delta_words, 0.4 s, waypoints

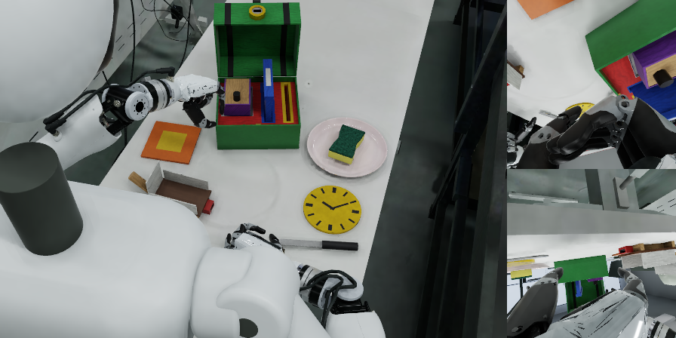R -10 897 560, -12 42 90, -99 -14 -7, 75, tips 10 85 190, 10 182 201, -6 116 148, -24 121 145, -43 126 152. L -79 811 807, 58 80 -13, 47 -20 86, 24, tips 37 106 188, 39 162 196, 43 120 148, 60 122 142, 74 130 132. Camera 938, 0 77 63, 100 0 0

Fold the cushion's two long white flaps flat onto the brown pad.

R right 0 tipaway 0 open 5t500500500i500500500 L left 49 down 35 near 122 tipaway 1 ccw 15 tipleft 4 open 6t500501500i500499500
